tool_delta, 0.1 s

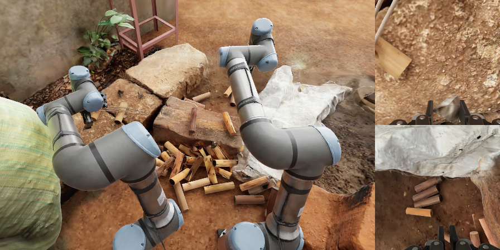R 339 752 857, 13 96 25, -52 28 -80, 11. L -472 898 621, -20 97 -12, 54 0 -84, 35. Camera 1100, 2 82 57, 100 -3 0

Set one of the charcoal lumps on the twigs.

R500500500500500500499 L569450472496501484465
